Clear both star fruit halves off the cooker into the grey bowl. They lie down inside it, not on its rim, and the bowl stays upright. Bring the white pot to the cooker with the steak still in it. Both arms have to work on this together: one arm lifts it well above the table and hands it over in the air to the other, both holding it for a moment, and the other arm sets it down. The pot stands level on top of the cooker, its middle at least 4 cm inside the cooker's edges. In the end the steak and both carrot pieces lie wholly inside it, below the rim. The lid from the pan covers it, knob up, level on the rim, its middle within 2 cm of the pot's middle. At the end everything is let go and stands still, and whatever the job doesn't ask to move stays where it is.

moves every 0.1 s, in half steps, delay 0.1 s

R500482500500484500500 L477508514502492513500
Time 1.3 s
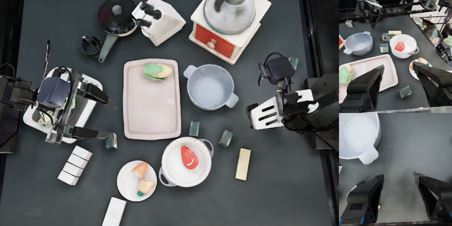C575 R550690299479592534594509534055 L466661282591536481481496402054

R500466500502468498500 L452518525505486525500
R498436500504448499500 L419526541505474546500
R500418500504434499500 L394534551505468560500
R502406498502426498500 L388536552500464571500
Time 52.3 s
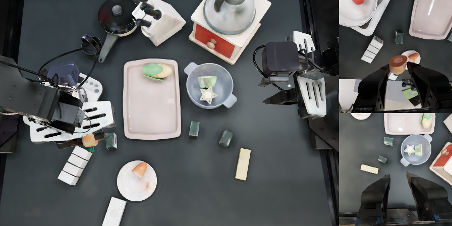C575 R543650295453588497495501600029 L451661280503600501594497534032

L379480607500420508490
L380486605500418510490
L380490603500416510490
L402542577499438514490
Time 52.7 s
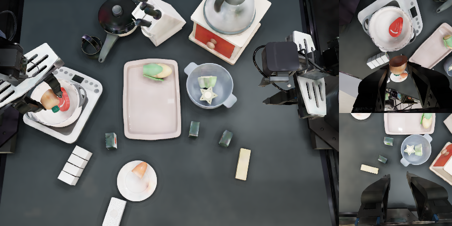C575 R543650295453588497495501600029 L430654300504600502566496575032

L421592552498458520490
L451626523496480520490
L472634507497490516490
L484622501497496514490
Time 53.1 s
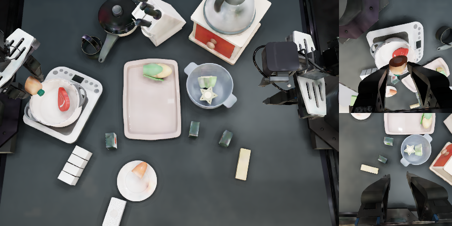C575 R543650295453588497495501600029 L420669306499600502552499585032

L482610499498496512490
L482588499498496512490
L482574499498496512490
L490544500497496507490
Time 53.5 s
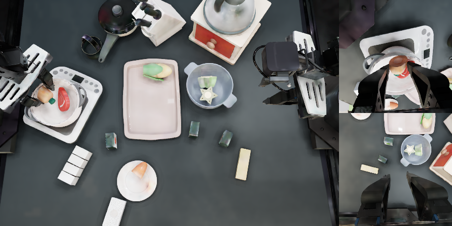C575 R543650295453588497495501600029 L421682306499600502553499585032

L498518502497494504490
L494512501499494506514
L490514500498496508511
L490516500498496508508
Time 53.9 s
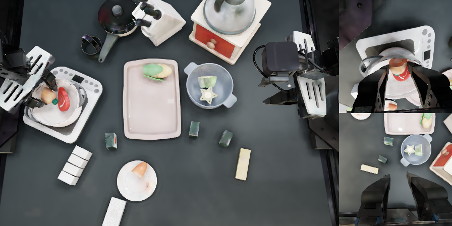C575 R543650295453588497495501600029 L421683306500600502552498585041

L490516500498496510500
L490516500498496510500
L490516500498496508500
L494508499497498504500
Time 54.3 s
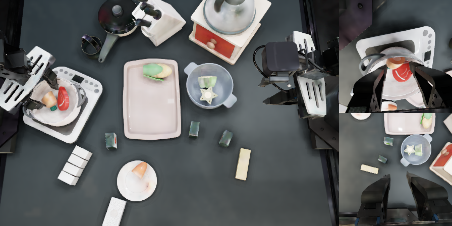C575 R543650295453588497495501600029 L421684306499600502552499586041

L498500498498500500500
hold
hold
L496504499
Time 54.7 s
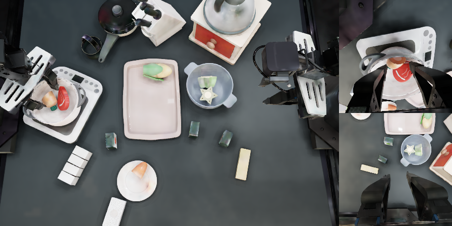C575 R543650295453588497495501600029 L421684306499600502551499586041

L496504499
L496502499
L496502499
L496502499
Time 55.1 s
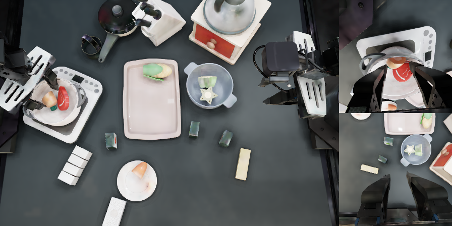C575 R543650295453588497495501600029 L421684306499600501551499586041

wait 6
L500466500
L500432500
L520396490500508498500
L536378481501516496500
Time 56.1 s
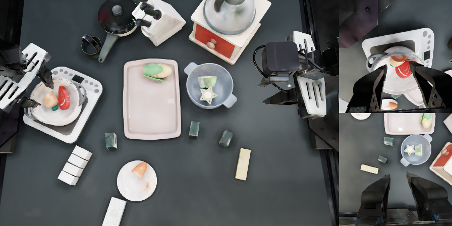C575 R543650295453588497495501600029 L420675306497600501551501586041

L566422452501550496500
L591470432501578496500
L610510415501594496500
L621524411499594496500
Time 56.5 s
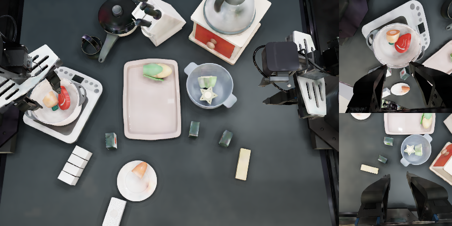C575 R543650295453588497495501600029 L433668296497600502581501558041

L624528408499594494506
L626528406499594494506
L626528404499594494506
L626528404497594493500
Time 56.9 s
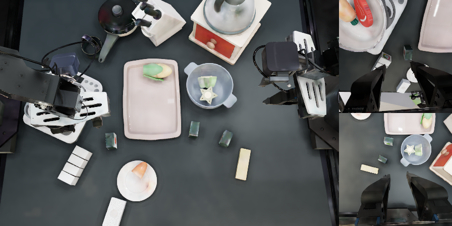C575 R543650295453588497495501600029 L455675280499600503600501501047

L623526404498592491500
L620524405498590491500
L597516421497570493500
L575510439497550493500
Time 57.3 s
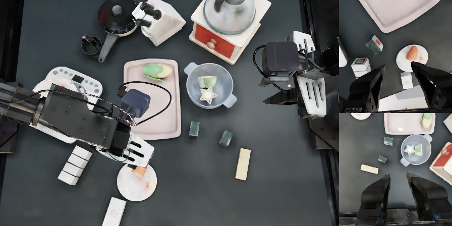C575 R543650295453588497495501600029 L474682265500600502586501449049

L544496462497528493500
L527486479497512493500
L515480485499504494500
L513478486499502494500
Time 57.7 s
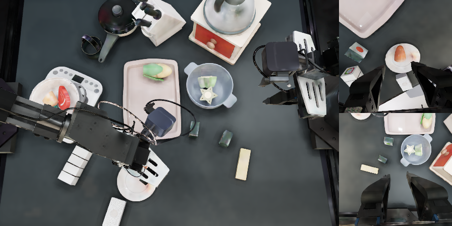C575 R543650295453588497495501600029 L478684262500600502580501440049

L513478486497502493500
L511480486498502491500
L510482490497502493500
L508484491
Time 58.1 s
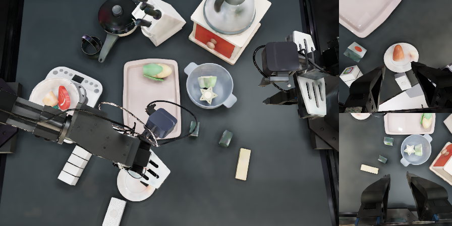C575 R543650295453588497495501600029 L478683261501600502579500439049

L505486497
L504488499
L502492500
L502496500
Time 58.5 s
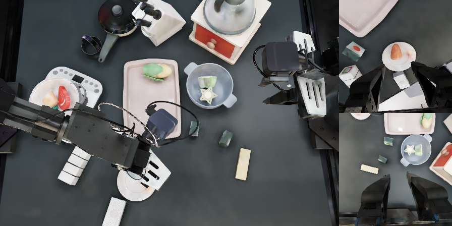C575 R543650295453588497495501600029 L479682260503600501579499439049

hold
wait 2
L491536504503498505500
L482572507504496509500
L480588506504496511500
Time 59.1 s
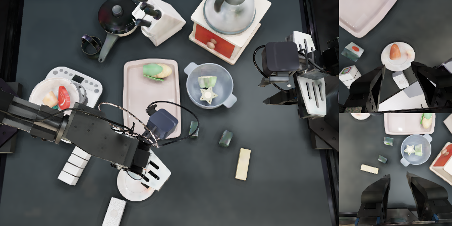C575 R543650295453588497495501600029 L479684260503600501579498439049

L480588506504498509500
L484578507503498507500
L486572510503496507500
L488548508503496507500
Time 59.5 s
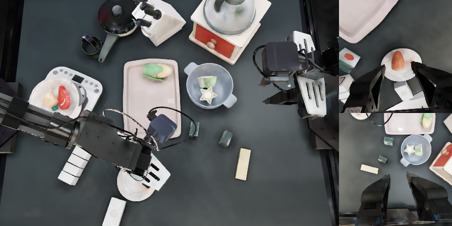C575 R543650295453588497495501600029 L479695260502600501579499439049

L488526508501496504500
L488518508501498504460
L488516508501496504460
L488516508503496507465
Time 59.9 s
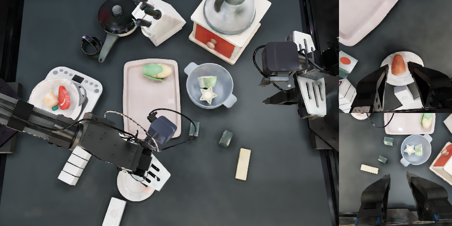C575 R543650295453588497495501600029 L479696260502600501579499439028

L488516508503498507472
L488516508501498504473
L491516506501498504473
L495484503
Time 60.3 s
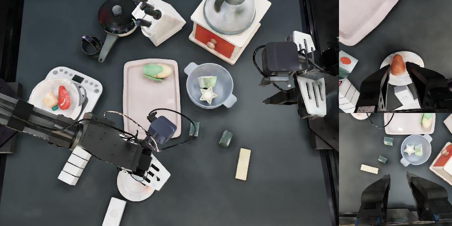C575 R543650295453588497495501600029 L479696260502600501580499439028

L502454498500498500490
L505416497
L509384496
L507396497
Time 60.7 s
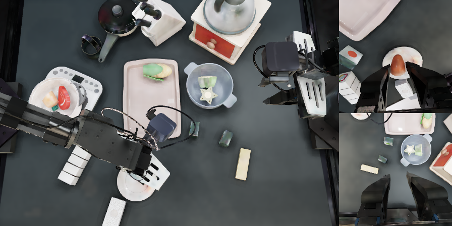C575 R543650295453588497495501600029 L478686260500600502580501440028

L504420499
L505454497
L505474497
L505486497
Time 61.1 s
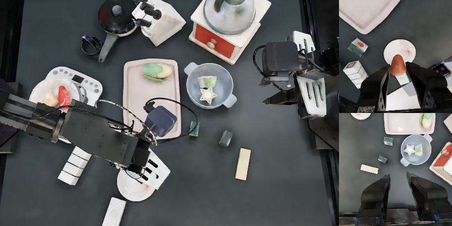C575 R543650295453588497495501600029 L478678261500600502580501440028

L505488497
L505488497
L505488497
L505490497
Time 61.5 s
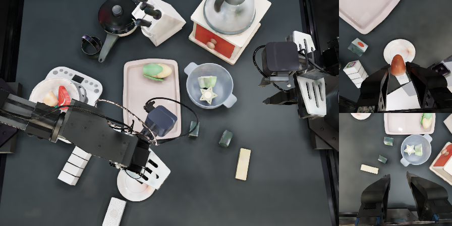C575 R543650295453588497495501600029 L479677260501600501580500440028

L502494498
hold
hold
hold
